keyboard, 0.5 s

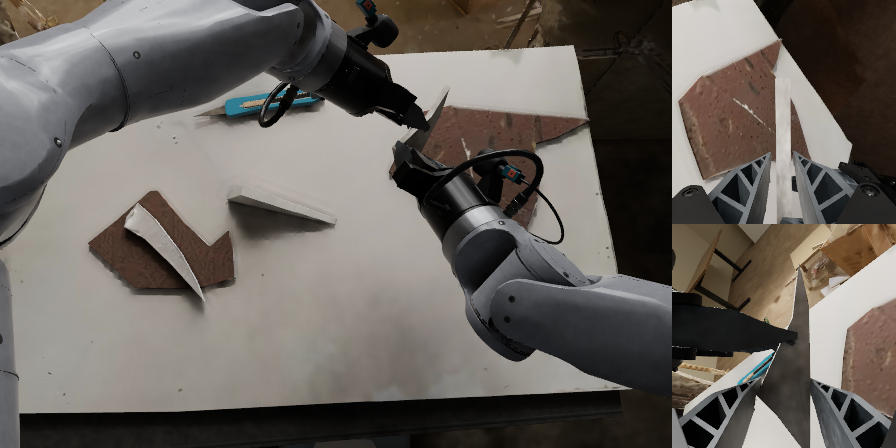R 82 713 268, -34 53 77, 73 67 -13, 34. L 88 708 297, 71 68 -19, 50 -67 -55, 16. Camera 850, -1 97 25, 100 1 0

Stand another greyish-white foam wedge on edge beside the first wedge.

R> x4 L> d1 x16
